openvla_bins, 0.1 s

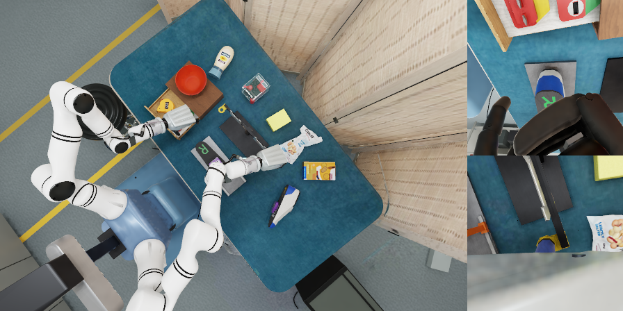R 145 11 1065, -11 -10 99, 92 -39 6, 29, tips -31 79 135, -35 123 134, -30 80 72, -46 83 66, -64 89 60. L -197 -116 1089, 22 48 85, 84 -54 9, 82, tips 36 54 139, 38 150 136, 32 81 71, 49 85 65, 65 90 57. Camera 1235, -1 -4 -100

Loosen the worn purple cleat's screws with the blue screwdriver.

128 129 128 127 128 114 102 128 128 128 128 128 128 128 128 128 128 128 128 128 128 128 128 128 128 128 128 128 232 128 128 128 128 128 128 128 128 128 128 128 128 128 128 128
